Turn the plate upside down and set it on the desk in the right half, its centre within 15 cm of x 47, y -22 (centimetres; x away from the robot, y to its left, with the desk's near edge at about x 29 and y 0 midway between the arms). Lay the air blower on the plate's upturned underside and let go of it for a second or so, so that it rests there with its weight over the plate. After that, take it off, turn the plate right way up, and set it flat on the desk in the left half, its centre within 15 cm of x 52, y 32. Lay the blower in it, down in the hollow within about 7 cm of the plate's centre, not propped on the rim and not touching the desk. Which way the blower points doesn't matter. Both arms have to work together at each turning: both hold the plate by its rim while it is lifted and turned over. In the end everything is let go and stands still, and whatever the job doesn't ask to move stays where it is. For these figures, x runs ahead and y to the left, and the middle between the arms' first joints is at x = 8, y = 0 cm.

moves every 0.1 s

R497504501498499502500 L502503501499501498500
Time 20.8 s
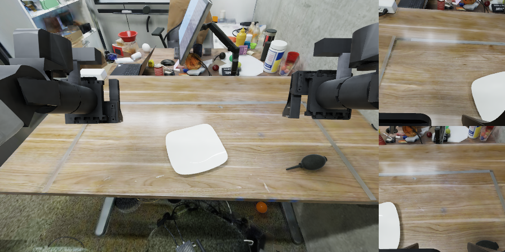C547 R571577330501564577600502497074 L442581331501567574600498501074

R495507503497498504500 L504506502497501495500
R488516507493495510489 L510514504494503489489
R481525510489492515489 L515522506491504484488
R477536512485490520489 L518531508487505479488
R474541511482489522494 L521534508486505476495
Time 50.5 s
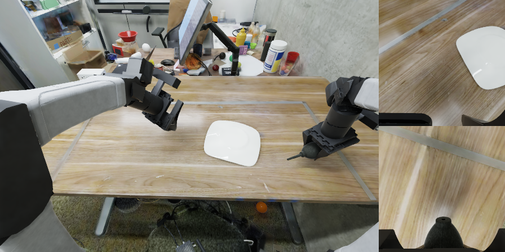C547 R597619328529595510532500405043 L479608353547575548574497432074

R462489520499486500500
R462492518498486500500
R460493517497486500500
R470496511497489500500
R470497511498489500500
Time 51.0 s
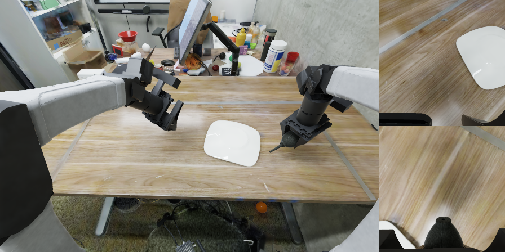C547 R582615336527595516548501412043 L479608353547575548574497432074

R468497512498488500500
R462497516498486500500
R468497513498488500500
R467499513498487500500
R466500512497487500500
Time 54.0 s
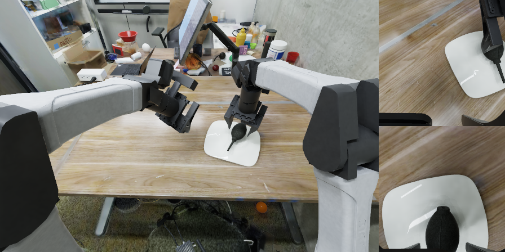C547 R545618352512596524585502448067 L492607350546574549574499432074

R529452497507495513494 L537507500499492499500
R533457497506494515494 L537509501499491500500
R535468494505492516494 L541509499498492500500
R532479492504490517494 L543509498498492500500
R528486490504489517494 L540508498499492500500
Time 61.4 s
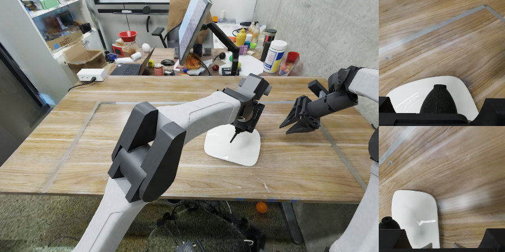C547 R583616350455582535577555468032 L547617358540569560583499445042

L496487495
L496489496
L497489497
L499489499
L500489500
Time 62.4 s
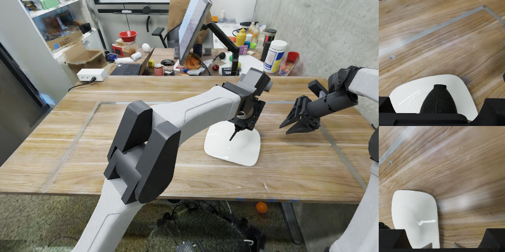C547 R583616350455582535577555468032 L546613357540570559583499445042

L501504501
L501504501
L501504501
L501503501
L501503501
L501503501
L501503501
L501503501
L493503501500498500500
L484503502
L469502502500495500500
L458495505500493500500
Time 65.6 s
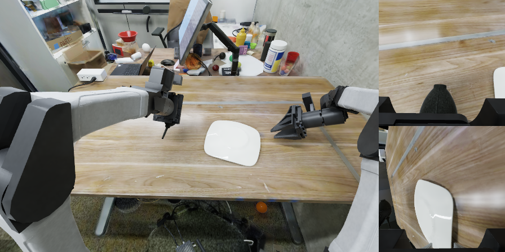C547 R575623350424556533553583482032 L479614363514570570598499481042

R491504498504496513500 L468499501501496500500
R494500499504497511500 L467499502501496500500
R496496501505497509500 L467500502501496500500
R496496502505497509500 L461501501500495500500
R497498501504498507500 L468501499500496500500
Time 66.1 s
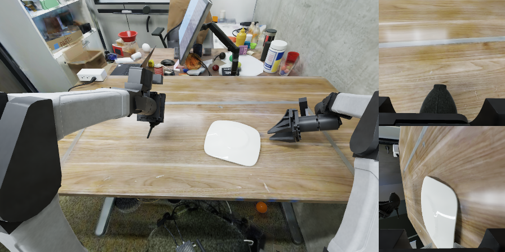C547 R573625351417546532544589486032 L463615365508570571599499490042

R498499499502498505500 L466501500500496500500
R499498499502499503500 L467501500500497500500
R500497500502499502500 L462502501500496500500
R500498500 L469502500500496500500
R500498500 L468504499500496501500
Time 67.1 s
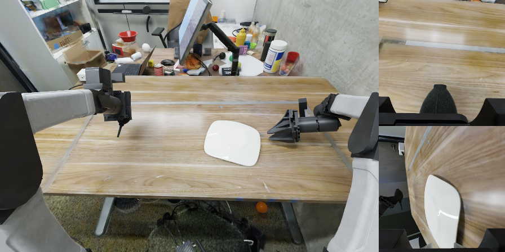C547 R572624350415542531541591489032 L434615367496568573600499506042

L463513501498496500500
L470513502498497500500
L467516504497496500500
L467517506497496500500
L462516508498495500500
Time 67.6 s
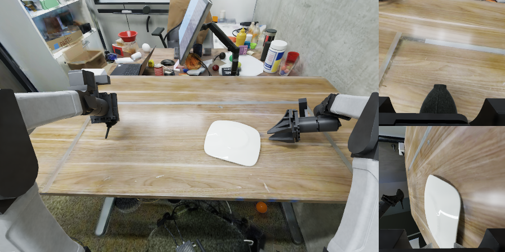C547 R572624350415542531541591489032 L420617367491569572599499514042

L469512506499496500500
L466512507499496500500
L465512508499496500500
L461514510499496500500
L460521507499495500500
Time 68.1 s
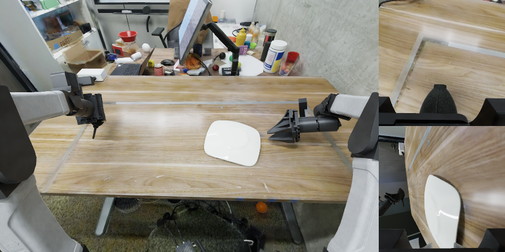C547 R572624350415542531541591489032 L405619368485569571597499522042

L463527506498495500500
L479532506
L490534506
L498529506
L500527504
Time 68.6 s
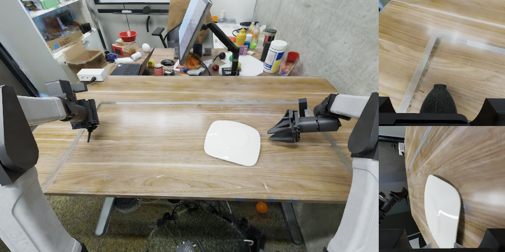C547 R572624350415542531541591489032 L397626370481569570596499527042

L502526501499502499532
L503527498497502499532
L504526496496501498520
L503526495495501498500
L505523491495501498500
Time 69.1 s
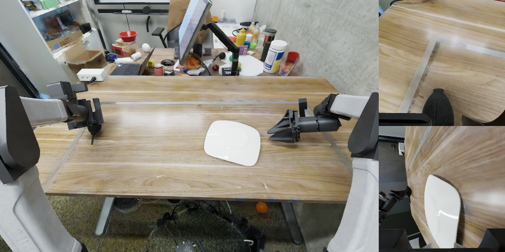C547 R572624350415542531541591489032 L396627372481566573597499526074

L505520488494501498500
L510509479494501497500
L513496472494502497500
L520481472494503495495
L525467477495504494495
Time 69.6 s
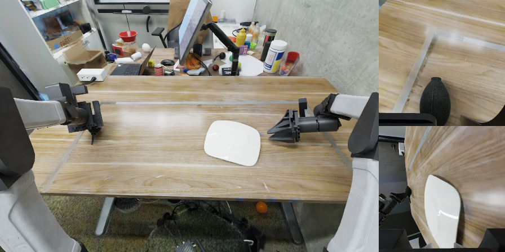C547 R572624350415542531541591489032 L399625367483568572597498525069

L527467481494504493500
L533473483491505490495
L540477487489506487494
L546477488489507485500
L538484487490505487500
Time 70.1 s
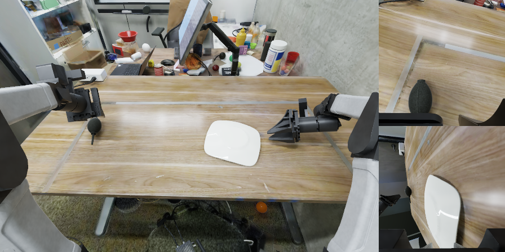C547 R572624350415542531541591489032 L407612366492570571598492519064

L539483485489505487494
L541482485489505486494
L546478487488506485500
L539485487490504487500
L541488486489505486494
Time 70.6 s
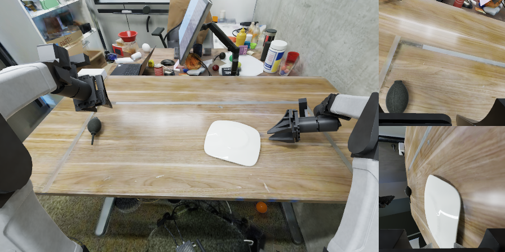C547 R572624350415542531541591489032 L420601367507572569597480511055

L544493483486505485495
L549488484486506484495
L541493488488505486500
L543502487486506485494
L545509485483506484494
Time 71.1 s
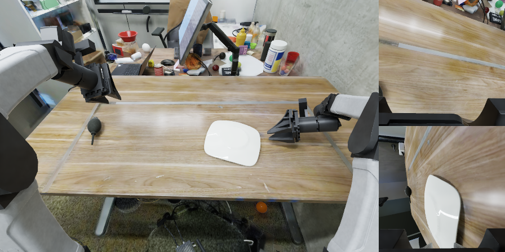C547 R572624350415542531541591489032 L433591366521572566595468504043

L550509486482507483494
L542510486484505486500
L543511486484506485494
L544512486483506484494
L550512489483507483495
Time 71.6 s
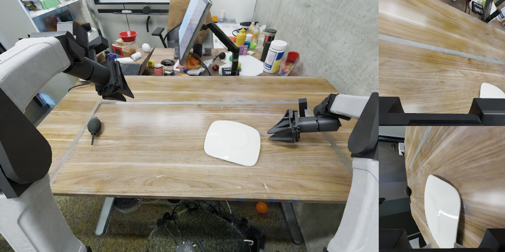C547 R572624350415542531541591489032 L448589366538573557589455498033

L555516489482508482500
L557518488482508482500
L555519488483508482500
L553522489483508482500
L552523490484507483500
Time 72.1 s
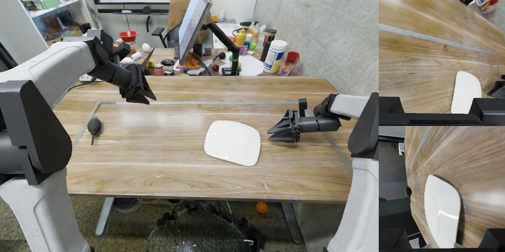C547 R572624350415542531541591489032 L467593365558569544578438494032

L551525493485507483500
L537520496488505487500
L536524498489505488500
L537529499489505488500
L543533500489506486500
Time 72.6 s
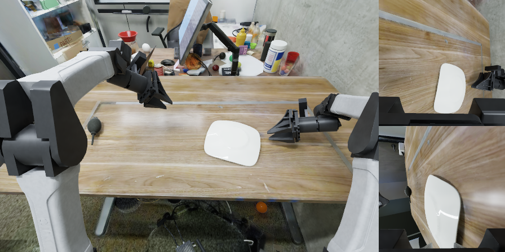C547 R572624350415542531541591489032 L480596364570563534569428493032

L536531498490505489500
L536535496489505489500
L535537497489505489500
L538541498489506488500
L532538497490505490500
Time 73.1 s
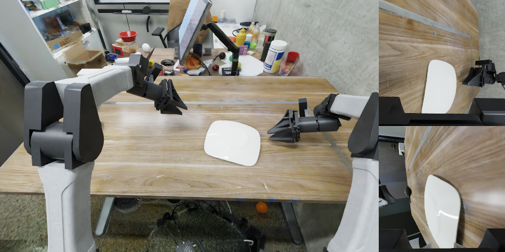C547 R572624350415542531541591489032 L495605365581554524557418492032

L532540495490505491500
L531540496490505490500
L533543498491505490500
L527540496490504492500
R499504500 L523540494490503494500
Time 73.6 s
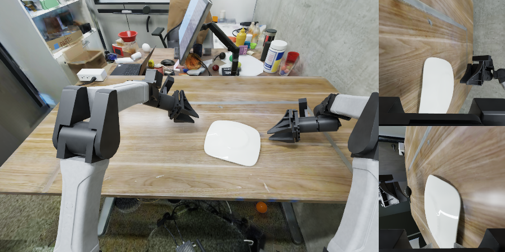C547 R572624350415542531541591489032 L505615365587546516547412493032

R499506500 L519536494492503495500
R498508500 L517535495493502495500
R498509499 L515536493492502496500
R497513499 L512536491491502497500
R496516499 L510533491492502499500
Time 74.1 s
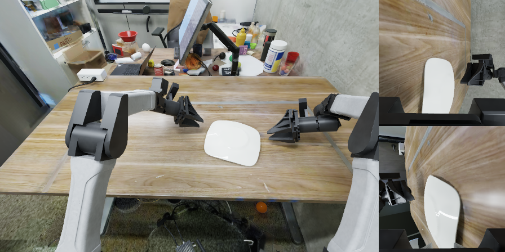C547 R572625351415542532541591490032 L509621365590541514542410493032

R496518498 L507531491492501500500
R496518498 L506530491492501500500
R496517499498499501500 L506530490492501500500
R496516499 L506532490492501500500
R496516499 L506533489491501500500
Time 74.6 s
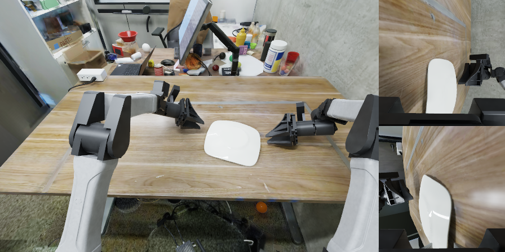C547 R572629350415542531540591488032 L510624365591540514541409492032

R496511500 L506530489491501501500
R497507501 L505527489491501501500
R497506500 L505524489492501501500
R497505500 L504523489492501501500
R496505500 L504523490492501501500
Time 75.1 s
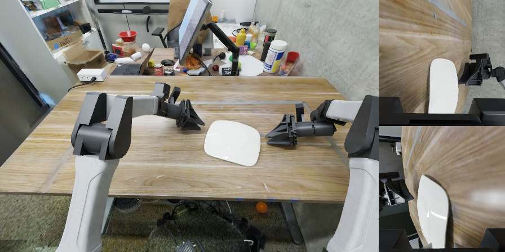C547 R572630350415542531540591488032 L511626365591540513541409492032

R496505500 L504523489492501501500
R497505499 L503521490492501501500
R497505498 L502514492494500501500
R498503498 L500505497497500500500
R499502499
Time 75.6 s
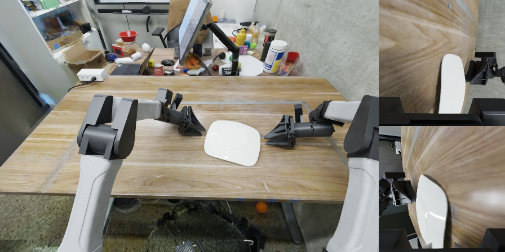C547 R572631350415542531541591489032 L512632363590542510542409497031

hold
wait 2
R497500500 L501499499
R495500500 L503500498
R491499500500499500500 L506500496499502500500
R488498501500497500500 L509500495
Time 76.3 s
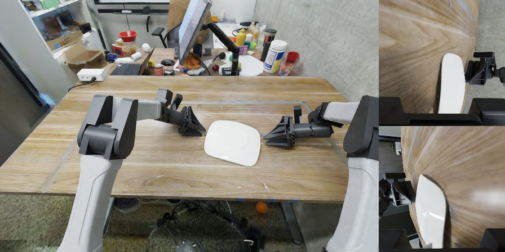C547 R571632350414541531539591488032 L512632362590541510542409498031

R485498501501496499500 L512500493500503500500
R482498500501495499500 L513500492500504500500
R484498500501495499500 L512500493500503500500
R488498500501496498500 L510500494501503500500
R493498500501498498500 L507500496
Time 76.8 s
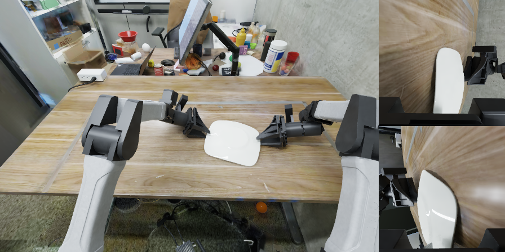C547 R564632350412541526539591490032 L517632359591541506542409497031

R495498500501498498500 L506500496
R496498500 L506500496500502500500
R495498500501498498500 L506500496
R494498500501498498500 L506500497
R494497500502497498500 L505500497
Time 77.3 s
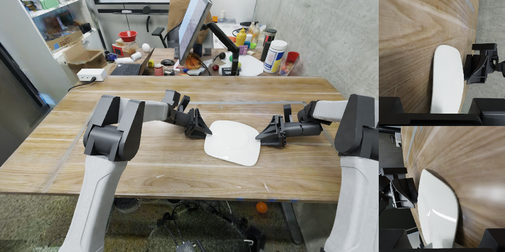C547 R563632350412541525539591490032 L518632358591541504541409496031

R494498500502497498495 L503500499501501500495
R495497500502498498495 L502499499501501500495
R496497500501498498471 L501499500501501500471
R499495501501499499476 L500498500501501500475
R500493501501499500485 L499498500501500501483
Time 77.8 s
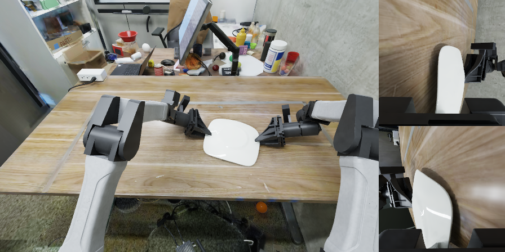C547 R563633350413542524541591490015 L518632358591541504541409496017

R501493501501499500486 L499499501501500501483
R501493502501499500486 L499499501501500501483
R502493502
R502493502
R502493503
R502493503
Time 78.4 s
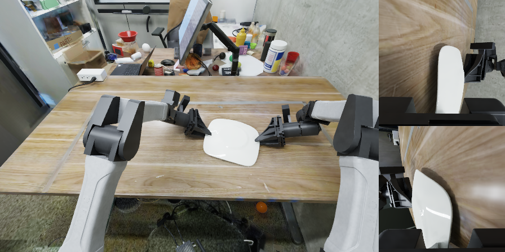C547 R563633350412542524541591489015 L518631358591540504540409496017

R502493503
R502493503503499499490
R502493502504500499490
R501495502503500499490
R501495502
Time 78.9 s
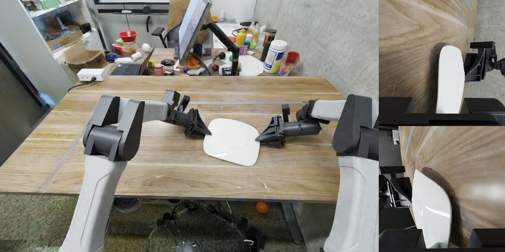C547 R563633350412542523541591490015 L518631358592540503540409496017

R501495501
R501495501 L499500502
R501495501 L499500502
R501495501
R501495501
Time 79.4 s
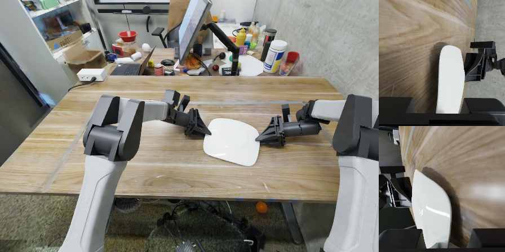C547 R563632350412542523540591490015 L518631358591540503540409496017

R501495501
R501495501
R501496501
R500496501
R500497501
R500498501
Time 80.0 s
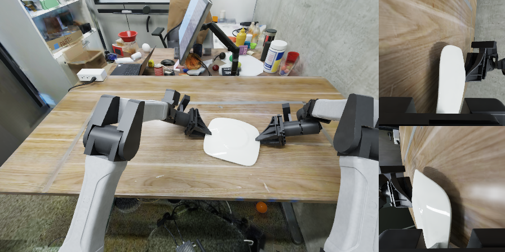C547 R563632350412542524541591491014 L518631358591540503540409495017

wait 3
R498494501503499501490 L497496500502500500490
R496489502505498501490 L496491500504500500490
R492480503512495500490 L491481499510501498490
R487472504518493501490 L486473497515502497490
R481468505522490501490 L482469495520504497490
